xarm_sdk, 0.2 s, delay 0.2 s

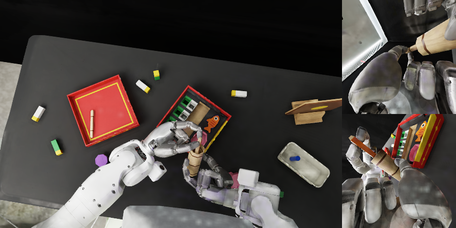R 309 -19 151, 81 55 -20, 49 -82 -29, 37, tips -51 -72 197, -49 -119 198, -26 -77 96, -8 -80 90, 10 -87 79. L 353 -12 225, -5 -94 35, 87 -21 -44, 8, tips -42 87 188, -42 103 190, -25 79 99, -6 81 93, 14 87 84. Camera 257 46 1030, 19 3 -98, 18 -98 0
right.set_servo_cartesian([308.8, -19.1, 150.8, -124.9, -69.3, -22.6])
right.set_gripper_position(324)
right.move_thumb(-50.9, -72.2, 196.9)
right.move_index(-48.8, -119.5, 197.7)
right.move_middle(-26.5, -77.1, 95.6)
right.move_ring(-8.4, -80.2, 90.2)
right.move_little(9.8, -86.6, 79.1)
left.set_servo_cartesian([353.4, -12.2, 225.1, -52.0, 55.9, -150.1])
left.set_gripper_position(69)
left.move_thumb(-41.6, 87.4, 188.3)
left.move_index(-41.8, 102.6, 189.5)
left.move_middle(-24.7, 79.2, 98.6)
left.move_ring(-5.5, 81.1, 93.2)
left.move_little(13.8, 86.8, 83.6)

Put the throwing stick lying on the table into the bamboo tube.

right.set_servo_cartesian([308.7, -19.0, 150.8, -124.8, -69.3, -22.5])
right.set_gripper_position(0)
right.move_thumb(-50.9, -72.0, 197.0)
right.move_index(-48.7, -119.4, 197.7)
right.move_ring(-8.3, -80.2, 90.3)
left.set_servo_cartesian([342.8, -12.3, 209.2, -51.9, 55.9, -150.2])
left.set_gripper_position(0)
left.move_thumb(-41.9, 86.7, 188.7)
left.move_index(-41.9, 102.8, 189.6)
